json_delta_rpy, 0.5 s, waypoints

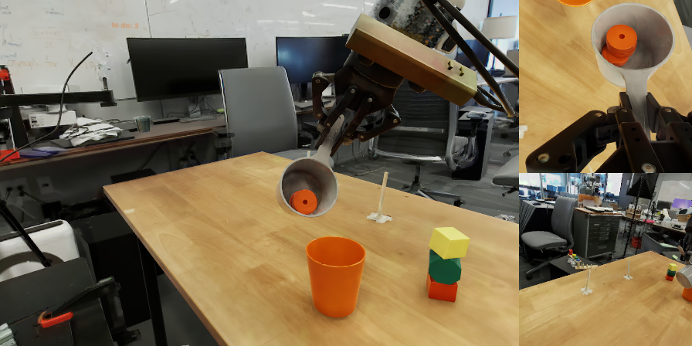R 533 -1 204, -19 50 -84, -68 55 48, 20. Camera 194 -352 313, 50 81 -30, 84 -54 -5

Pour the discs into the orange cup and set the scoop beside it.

{"arm": {"position": {"x": 8.0, "y": 1.4, "z": -1.1}, "rotation": {"roll": 1.5, "pitch": -0.1, "yaw": 1.2}, "grip": 0.00}}
